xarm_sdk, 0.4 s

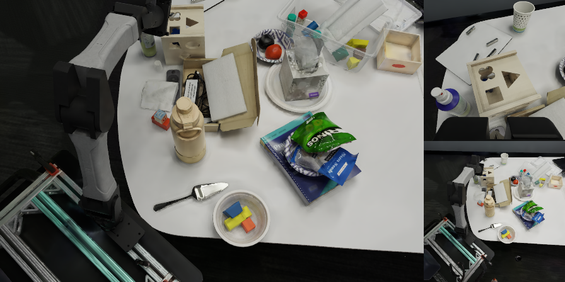R 477 238 213, 68 31 -66, 41 -91 -1, 0. Camera 20 -348 978, 32 29 -90, 65 -76 -1
arm.set_servo_cartesian([477.1, 238.0, 212.8, -179.3, -48.4, 23.5])
arm.set_gripper_position(0)

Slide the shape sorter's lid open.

arm.set_servo_cartesian([516.7, 264.0, 190.6, -180.6, -50.1, 29.3])
